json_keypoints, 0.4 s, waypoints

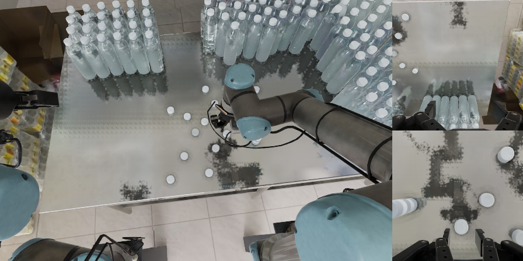R 424 -119 64, 0 0 -100, 0 100 0, 42. L 373 363 413, 47 0 -88, 1 100 0, 87. Camera 55 27 866, 42 -3 -91, -11 -99 -2
{"right": {"points": [423.7, -119.0, 183.9, 423.6, -150.2, 63.9, 423.5, -87.8, 63.9]}, "left": {"points": [317.4, 363.2, 519.5, 373.8, 416.4, 413.5, 372.8, 309.3, 413.2]}}

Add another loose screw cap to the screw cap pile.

{"right": {"points": [423.3, -119.6, 135.2, 423.0, -150.4, 15.2, 422.9, -88.7, 15.2]}}
